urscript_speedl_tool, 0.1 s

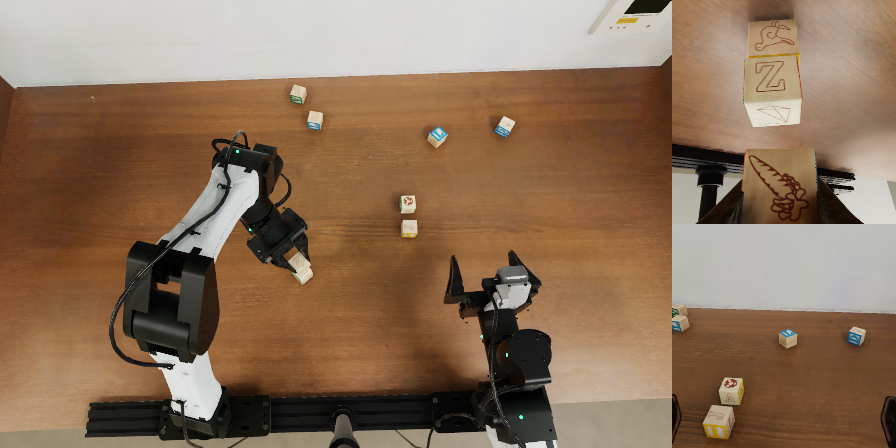R 249 747 194, -8 11 99, 100 0 8, 100. L -73 820 210, 43 81 -41, 75 -6 66, 30. Camera 929, 0 94 33, 100 0 0

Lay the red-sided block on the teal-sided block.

speedl(in_tool([0.000, 0.000, 0.000, 0.00, 0.00, 0.00]), a=5) # right
rq_move(1) # right
speedl(in_tool([0.012, -0.003, 0.029, 0.09, -0.06, -0.07]), a=5) # left
rq_move(255) # left
